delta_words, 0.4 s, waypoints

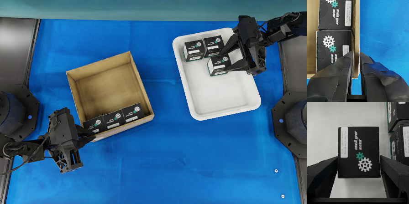R 226 631 319, -63 77 -12, -17 1 98, 47. L -176 609 81, 61 76 22, 32 1 -95, 6. Camera 687, -1 96 28, 100 1 0

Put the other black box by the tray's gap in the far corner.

R left 23 up 88 away 8 tipleft 1 close 4 L right 0 tipaway 0 close 5
